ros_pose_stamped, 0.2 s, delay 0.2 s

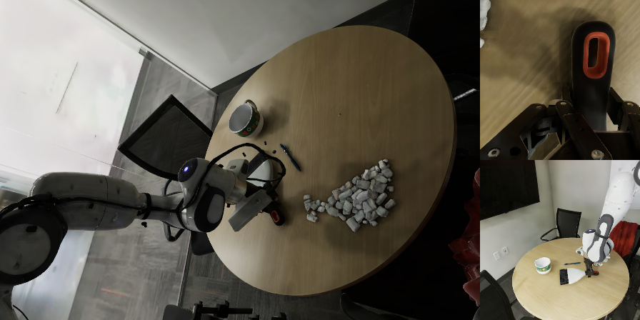R 529 -30 13, 0 0 -100, -58 82 0, 39. Camera 282 -629 757, 38 67 -64, 12 -72 -68
pose: {position: {x: 0.5294, y: -0.0300, z: 0.0125}, orientation: {x: -0.304, y: 0.953, z: -0.001, w: 0.000}}
gripper: {position: 0.0392}

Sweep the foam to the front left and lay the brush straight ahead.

pose: {position: {x: 0.5299, y: -0.0324, z: 0.0308}, orientation: {x: -0.313, y: 0.949, z: -0.009, w: -0.024}}
gripper: {position: 0.0000}
